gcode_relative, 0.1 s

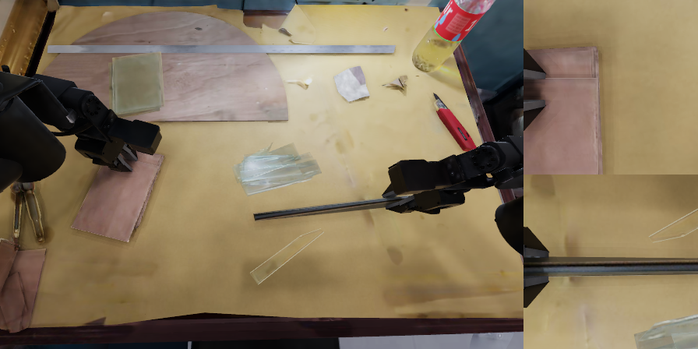R 280 -258 62, -3 24 -97, 100 9 0, 18. L 386 321 35, -6 2 -100, -96 26 6, 21. Camera 160 30 572, 33 -3 -94, -2 -100 2

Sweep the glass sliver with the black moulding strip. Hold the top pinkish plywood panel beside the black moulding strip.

T1 G91 G1 X-4.7 Y16.9 Z-3.4 A0.5 B0.0 C-1.0 S0.0
T2 G91 G1 X-11.1 Y2.0 Z6.6 A-1.6 B-5.4 C0.3 S20.0
